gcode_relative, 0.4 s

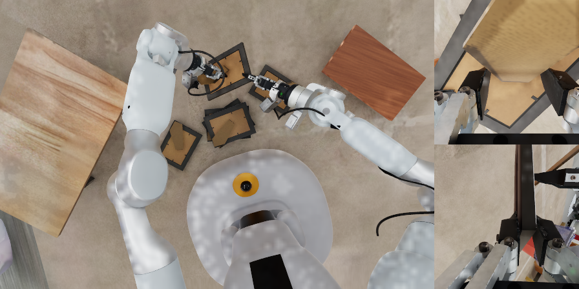R 481 -114 248, 57 58 -58, 31 50 81, 13. L 519 -36 218, -32 -49 -81, 69 46 -55, 47. Camera 467 -19 1162, -20 8 -98, -31 -95 -1

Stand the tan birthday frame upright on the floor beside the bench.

T1 G91 G1 X2.5 Y0.1 Z2.5 A0.0 B-0.1 C0.0 S0.0
T2 G91 G1 X-1.0 Y0.8 Z-1.4 A0.2 B0.2 C0.0 S77.9
